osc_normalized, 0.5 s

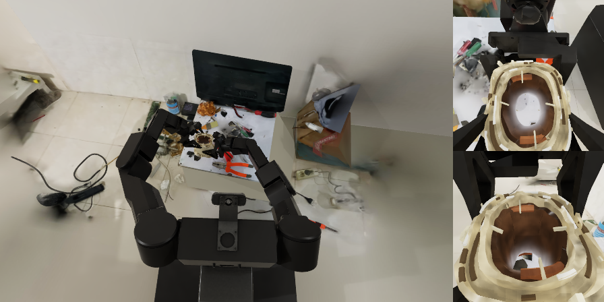R 518 119 110, 15 94 -32, 99 -16 0, 71. L 520 142 154, -10 -73 -67, -99 14 -1, 69. Camera -149 3 1249, 49 1 -87, 3 -100 1

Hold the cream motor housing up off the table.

[-0.001, 0.010, 0.005, 0.011, -0.002, 0.003, -0.99, -0.003, 0.006, -0.001, 0.000, 0.000, 0.000, 0.44]
